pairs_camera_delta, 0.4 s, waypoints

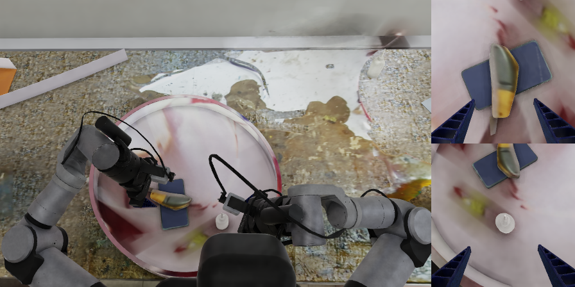R 57 211 951, -51 21 83, 37 -82 43, 91. L -170 146 1035, 46 51 73, -23 86 -46, 81. Camera 1050, -3 -47 -88

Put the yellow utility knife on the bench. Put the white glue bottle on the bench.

R: position x=-38 y=+14 z=+65 rotation rx=+0.1 ry=-0.1 rz=-0.1 grip=-1 | L: position x=+24 y=+25 z=+41 rotation rx=+0.0 ry=+0.1 rz=+0.0 grip=-1
